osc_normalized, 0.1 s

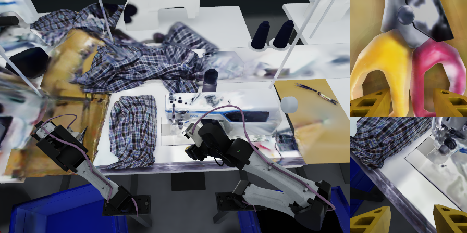R 183 -42 214, 48 51 -72, 74 -68 1, 42. L 246 548 19, -2 -1 -100, -21 -98 1, 43. Camera -174 21 976, 55 0 -84, -3 -100 -2

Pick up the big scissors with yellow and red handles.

[0.000, 0.000, 0.000, 0.000, 0.000, 0.000, 0.11, -0.003, -0.002, 0.002, 0.000, 0.000, 0.000, 0.10]
